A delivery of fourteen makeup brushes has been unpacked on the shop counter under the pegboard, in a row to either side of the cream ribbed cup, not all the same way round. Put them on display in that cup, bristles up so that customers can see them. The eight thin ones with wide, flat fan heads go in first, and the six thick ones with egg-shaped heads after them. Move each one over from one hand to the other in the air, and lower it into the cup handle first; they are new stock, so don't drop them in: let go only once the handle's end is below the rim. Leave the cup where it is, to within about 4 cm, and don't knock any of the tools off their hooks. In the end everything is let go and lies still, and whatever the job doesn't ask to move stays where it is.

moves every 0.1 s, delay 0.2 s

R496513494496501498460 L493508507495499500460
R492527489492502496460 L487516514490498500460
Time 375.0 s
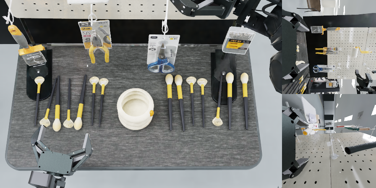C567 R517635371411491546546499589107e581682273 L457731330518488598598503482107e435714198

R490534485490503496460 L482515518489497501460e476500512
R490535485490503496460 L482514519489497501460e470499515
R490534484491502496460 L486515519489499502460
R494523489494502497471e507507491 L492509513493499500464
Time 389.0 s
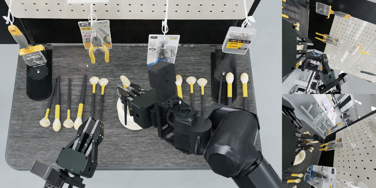C567 R493711345439547564579525557007e583702253 L472728329539492592588472461016e409709211

R502503502505503499494 L479510509494498504500
R504502506507504498494 L474516512491498505500
R504503506507504498494 L468517516490498507500
R502502503505503499494 L478508512494498505500
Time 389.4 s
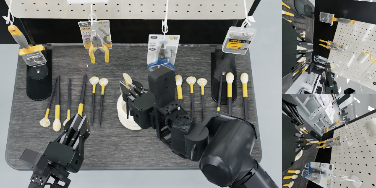C567 R495711347445541573583517554007e583703250 L462735334536509593591474467016e401705213

R503503503505503499494 L478508511494498505500
R504503505507504498494 L474514513491498506500
R504504506508505498494 L467515517491497507500
R502504503504503498494 L478508512495498504500
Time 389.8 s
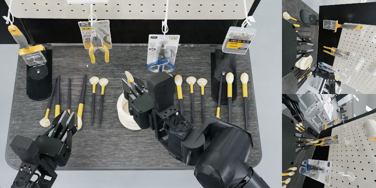C567 R496711350449534579586510550007e583704248 L453740339533522592593478472016e396702217

R502514504502503499494 L479510511494498505500
R503520508503504499494 L474517514490498506500
R503528506502504498494 L468517518490497507500
R501518503 L479508513495498505500
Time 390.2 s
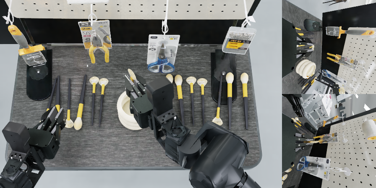C567 R497715352454530583588506547007e583705246 L445746343530534589595481476016e394699220

R499521501498500499494 L484512513494498505500
R499527502496500500494 L481521517490498506500
R500533502495500500494 L479522520489497507500
R500532502495500500494 L485522522490497507500e512506525
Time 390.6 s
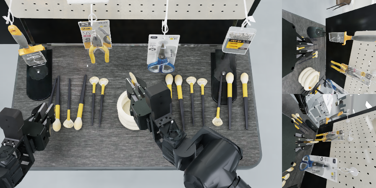C567 R498724353456532584589506545007e581707245 L437753348524546585597487480016e393698227

R500532503495500499494 L491526523490498506500e517508528
R499530502496500499494 L493525522491498505500
R499519501 L494515516495498504500
R499515501498500500494 L497512512496498503500
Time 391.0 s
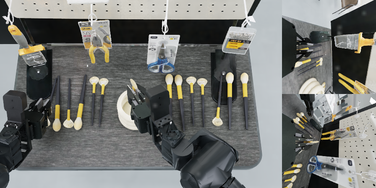C567 R498736354456538581589509544007e578708245 L433763356517560578599493484016e398700237

R499515501497500500494 L498515511495498504500
R500515501 L499514511495499503500
R499511501498500500494 L500510510496499502500
R500509501 L498509507497499502500
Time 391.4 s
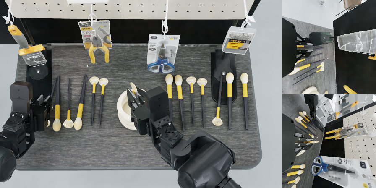C567 R498742355456540580589510544007e576708245 L432769360513566574599496486016e402701244

R499507501e502497505 L499507506498499502500
R499507501499499500494e503497505 L499507505498499502500
R501507501 L499507505498500502500
R502506501499500500494 L499507504497500502500
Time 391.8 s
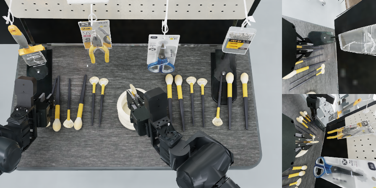C567 R497745355455541579589511544007e576708246 L432772363510568572599498487016e405701248

R501506501 L499506504497499501500
R500504500 L500503503
R499502500 L499502501
L498501500
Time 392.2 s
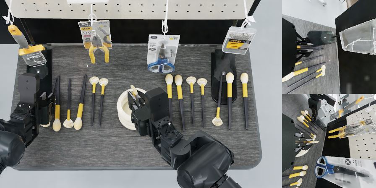C567 R498747355455542579589512544007e576708246 L432774364509571570599499488016e407700251

hold
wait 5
L500503500
L500506499
L501508499500501500500
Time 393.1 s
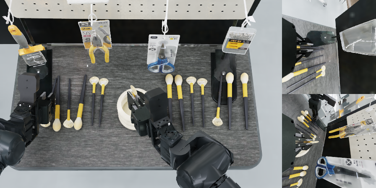C567 R498747355455542579589512544007e576708246 L431774364509571570599500488016e408700251

L501508499
L500508499499501500500
L501507499
L500506500499501501500
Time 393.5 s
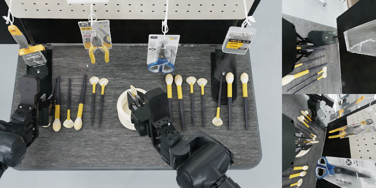C567 R498747355455542579589512544007e576708247 L431778364509572569599500487016e409701252

R500500500499500500530e504496505 L501504500500501500483
R500500500499500500530e505496505 L502500500500500500483
R502500501500500499523 L501500499500500500491
R502501500500500500507 L501501499500500500493
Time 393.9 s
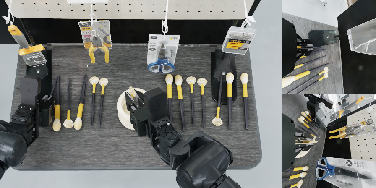C567 R497747355455542579589512544029e576707247 L431779364509572569599500486007e409701252

L500501499500500500494
L500501499500500500494
hold
hold
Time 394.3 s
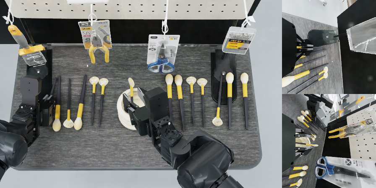C567 R498747355455542579589512544035e577707248 L432779364509572569599500486007e409701252

hold
R504488492 L501488493499500499494
R509476484501500499500 L502475486
R507469478507498496500 L510464478496500495494
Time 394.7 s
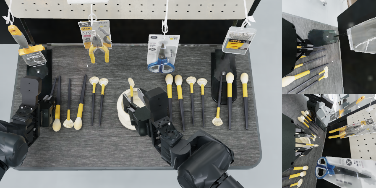C567 R498746354455543579589512544035e579706247 L432778362510573568599500486007e407700251

R504470476513495493500 L518462470492501491494
R498480478513494493500 L520465473493501490494
R496488483511495493500 L516470479494501491494
R495491486510495494500 L517475479493501492494
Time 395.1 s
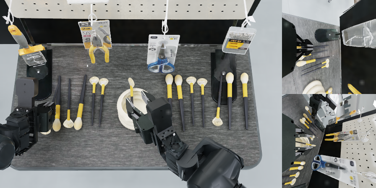C567 R500734346455535582587498549035e587705243 L438764352517577561598489487007e400699245

R497495491506497497500 L509482489497500495494
R497495491506497496500 L512482492496500494494
R496491488509496494500 L519479488492500492494
R496489487511495494500 L522473491493500491494
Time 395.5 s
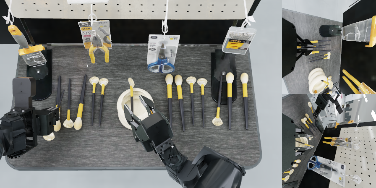C567 R499732343453529584584486552035e590704241 L443758344525581553597479488007e399698244

R496489487511495494490 L524471495494500490494
R496489486512495493490 L527473496492500489494
R495489488511496494493 L523476499493500490494
R496489488510495494500 L523476500493500490494
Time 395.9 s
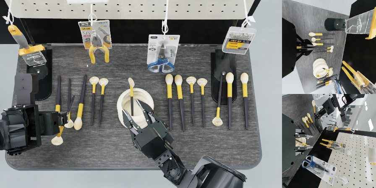C567 R498727338450520585579469553028e594703241 L453749339536583542593464491007e401699246

R495487486512495493500 L526475500492500490494
R496489488510495494500 L524478501493500491494
R495490487510495494500 L525478501493501491494
R496488487512495493500 L528477498491501490494
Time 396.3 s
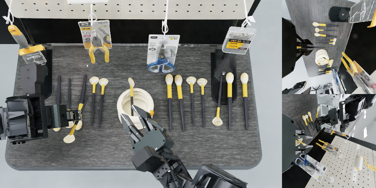C567 R496723333447512584572454552026e597701240 L463740338547582533587451496007e406699252

R496490487510496494500 L525479499493501491494
R496490488510496494500 L525480499493500491494
R496488487512495493500 L528477498491500489494
R497489488511495494500 L526479499492501491494
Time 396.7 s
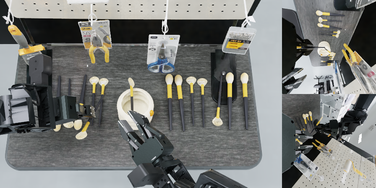C567 R495719328443504582564440548026e600698241 L473732336558579522580440502007e409698257

R497490488510496494500 L523481499493501492494
R496490489510496494500 L523480499493500491494
R496491490509496495500 L522482499494500492494
R498493493506497497500 L516487499495500495494
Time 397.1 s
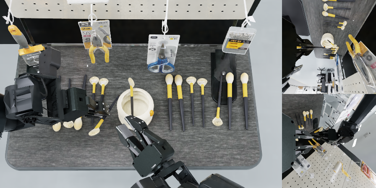C567 R494714323437497578554426540026e602696241 L484724334569572512571430511007e413697261

R498494493505498497500 L513489499496501496494
R498494493505498497500 L511490500497500496494
R498495494504498498500 L510491500498500496494
R498496496503498498500 L509492500498500497494
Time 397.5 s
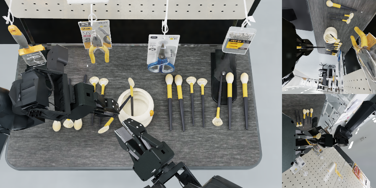C567 R493712321435494576550421537026e604695241 L488720334572568508567427515007e415697263

R498496496503498498500 L508493500498500497494
R498496496503498498500 L507492500498500497494e497495504
R498497496503499498500 L507493500498500497494e496494504
R498497496503499499500 L505494500
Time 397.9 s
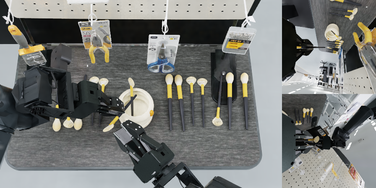C567 R493711320433493574546418534026e604694242 L492718333576565505563425518007e415696264

R499498497 L504495500500501499494
L502496501
L501497501
L501497501
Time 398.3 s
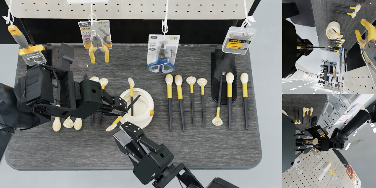C567 R492710319433492573546417533026e605694242 L492717333576565505563424518007e415696264

L501497501
L501498501
L501499500
hold
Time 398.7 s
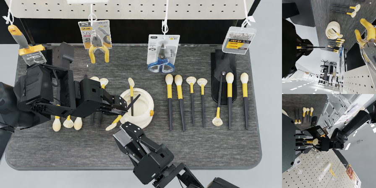C567 R492710319433492573546417532026e604694242 L493717333576564505563424518007e415695264

hold
R495500506
R491500511
R490501513
R493501511
R494500510
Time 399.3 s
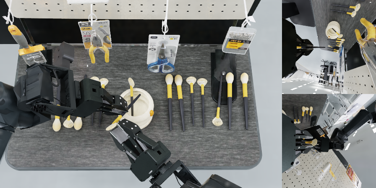C567 R490710322432491573545417532026e602695244 L493716333576564505563424517007e415695264

R495500508
R495500508
R495501508
R496500507
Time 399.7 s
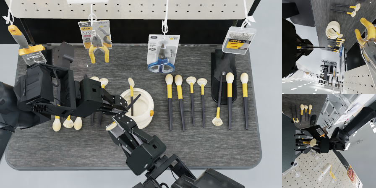C567 R488711324432491573545417532026e600696246 L493716333576564505563424517007e415695264

R497500505500500500474
R498500504500500500474
R499500502499500500484
R499501501499500499487
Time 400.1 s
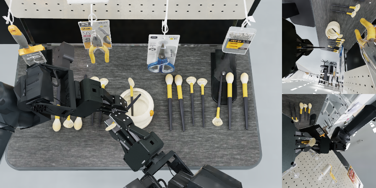C567 R487710326432491573546417532014e599696247 L492717333576565505563424518007e415695264

R499501501500500499487 L501499499
R500501501500500500487 L501499499
L501499499
L501499499
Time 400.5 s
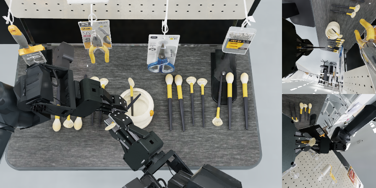C567 R487710326432491573545417532014e598696247 L492717333576565505563424518007e415695264

L501499499
hold
R501502502499500500514
R503503503499500500505
R503503503500500500484
R502501502501500500479
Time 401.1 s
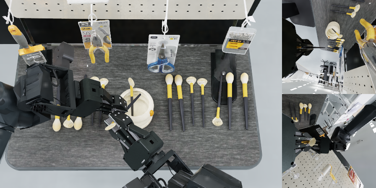C567 R487711327432492573545417533021e598696247 L493716333577564505562424517007e415695264

R501502501500500499489
R501502501500501499491
R501502501500501499491
R501502500500500500491
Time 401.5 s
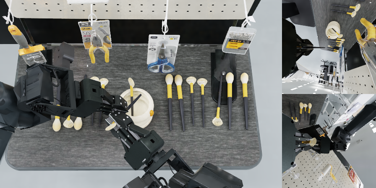C567 R487711327432491573545417532010e599696247 L493716333576564505563424517007e415695264

R501502500
R501502501
R501502501
R501502500
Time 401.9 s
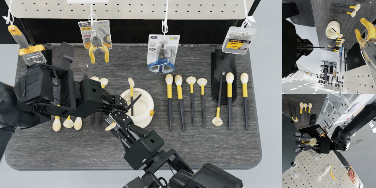C567 R487711327432491573545417532010e599696247 L493716333576564505563424517007e415695264

R501502500
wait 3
L499498500500500500514
L497497500500500500512
R502501504496502502491 L486492500500500500510
R502497507492502505491 L475489500
R504495512490504508491 L466494503503499504500
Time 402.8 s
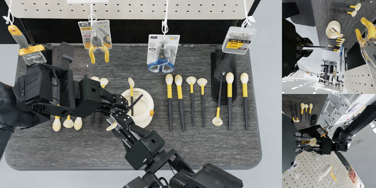C567 R488713328433494574547419536010e598696247 L490714333577564504562424518018e412694264

R505494515489505509491 L463501505505498506500
R503494511492504508491 L467504506504498506500e479488495
R502493510491503508491 L474514508506497508500e485493495
R503495512488504510491 L476526511509497513500
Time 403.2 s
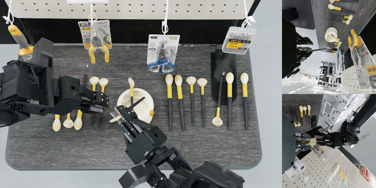C567 R490713332438498578556429543010e597697246 L478713334574566508565426515019e407692263

R502493509493503507491 L485520506507498509500
R501493509492503507491 L484519507507498508500
R503495512488504510491 L479525510509497511500
R501492509493503508491 L483519507506497509500
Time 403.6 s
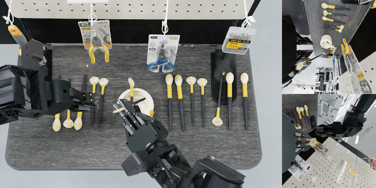C567 R492713336442504581565442549010e596699246 L472721338564575519574434509019e404691260

R502493509493503507491 L484519507506497508500
R503495512488504509491 L479524511509497511500
R502492510492503507491 L484519507506497508500
R501492509493503508491 L484519507507497509500
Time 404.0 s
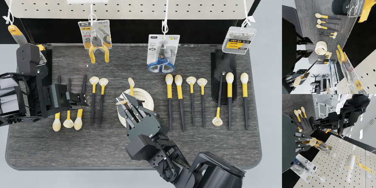C567 R494713341446511584574459553010e594700245 L464730342552580531583444505019e403693258

R503495512489504510491 L479525510509497512500
R503494510492503507491 L484519505506498508500
R503493511492503507491 L484519506506497508500
R503495512489504509491 L478525511509496511500
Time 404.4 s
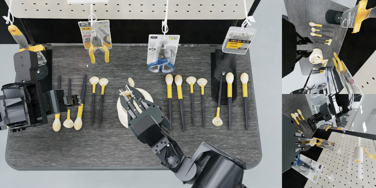C567 R495713345449516584580473554010e591701246 L459738345541582540589454502019e402695254

R503492511493503507491 L484520506506498509500
R503495511492504507491 L487522506506498509500
R504500513488505509491 L485526513509497511500
R503497511492504507491 L489524506505498508500
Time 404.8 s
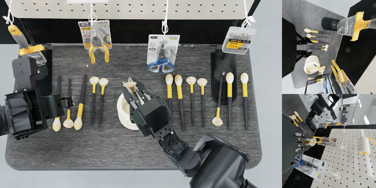C567 R497713349451525583585492552010e588702247 L451747351527580554595468502019e402697250

R502510509494502504491 L494522506505498507500
R500525508493501502491 L491524513507497509500
R500530508492502502491 L494528510506498509500
R499529506493501501491 L496527511506498509500
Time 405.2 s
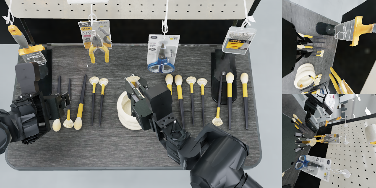C567 R498719352452531582587501550010e585703248 L448754355517577561597477502019e404699249

R498531505495500500491 L497527514506498509500
R498531504496500499491e488506498 L499526514506498508500
R497520502497500500491e490505498 L498517510504498506500
R497515502497501501491 L499515508503499505500
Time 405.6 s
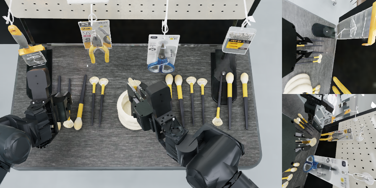C567 R498733354453539579587505549010e582705248 L446764361506572569599488503019e408702250

R499513504498501500491 L498512510504499505500
R498513502498500500491 L499513508503499505500
R497510502 L499510507502499504500
R497506502499500500491 L499508506502499503500
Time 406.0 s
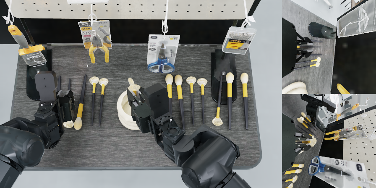C567 R498740355454543578587507548010e579706248 L446769364501569572600494504019e413703252

R497505502 L499506506502499503500
R497503502 L499506504502499503500
R497503502500499500491 L499505504502499502500
R497503501 L499506504501500502500
